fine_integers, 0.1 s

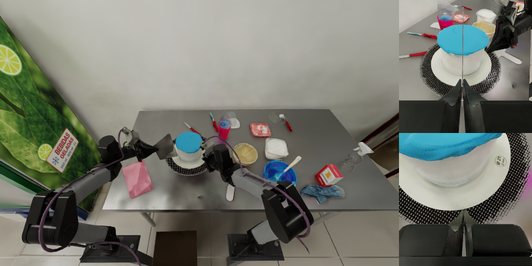R 356 -105 117, 68 50 -54, 61 -79 4, 0. L 359 140 236, 42 -90 -4, -91 -42 2, 2. Camera -115 -69 869, 67 0 -74, -1 -100 0
35624,-10475,11699,-23829,-8471,-13306,0,35903,13960,23623,15667,-9733,14837,199

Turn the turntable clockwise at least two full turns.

32325,-7823,10497,-24943,-6546,-13448,0,35904,13963,23631,15656,-9742,14860,0
